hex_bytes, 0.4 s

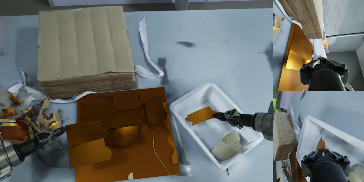R 342 968 438, -60 67 44, 59 74 -32, 10. L -261 862 341, 80 17 58, 19 -98 3, 2. Camera 1027, 0 87 50, 100 0 0

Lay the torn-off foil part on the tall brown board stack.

7EE8798217587F47E4D999BF9798737E38AD7ECFFF
